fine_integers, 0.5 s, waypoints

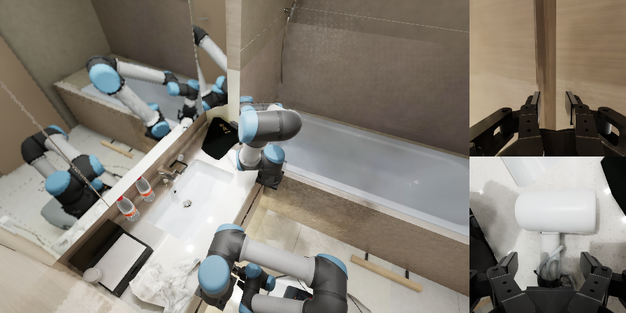R 217 -408 747, -14 34 -93, 80 -52 -30, 70. L 33 166 310, 86 -1 -50, 50 -1 86, 29. Camera -164 482 1742, 29 -59 -75, -89 -45 0
21697,-40839,74677,-24545,-12856,-527,6972,3301,16603,30999,15958,15744,9117,2890

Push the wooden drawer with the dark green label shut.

21776,-41102,75250,-24566,-12876,-533,6958,2987,16581,31147,15986,15759,9078,2913
